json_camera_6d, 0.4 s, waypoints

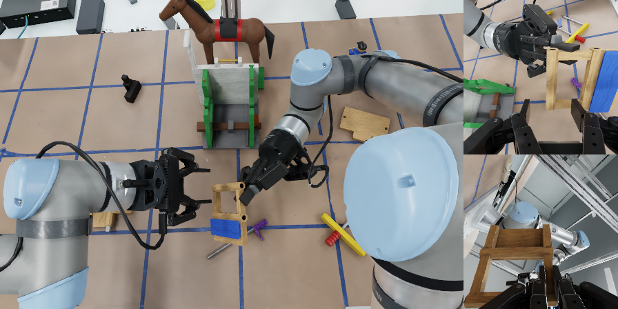R 22 85 578, -56 67 -48, 55 -14 -83, 13. L -54 64 599, 66 7 74, 5 99 -14, 56. Camera 791, -5 -40 -91
{"right": {"position": [0.022, 0.085, 0.578], "rotation": [0.620, 0.728, 0.292, 0.548, -0.136, -0.825], "gripper": 0.013}, "left": {"position": [-0.054, 0.064, 0.599], "rotation": [0.745, -0.127, -0.654, 0.047, 0.989, -0.139], "gripper": 0.056}}

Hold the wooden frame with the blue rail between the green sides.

{"right": {"position": [0.022, 0.084, 0.578], "rotation": [0.620, 0.728, 0.292, 0.548, -0.136, -0.825], "gripper": 0.000}, "left": {"position": [-0.025, 0.071, 0.630], "rotation": [0.742, -0.127, -0.658, 0.057, 0.990, -0.128], "gripper": 0.032}}
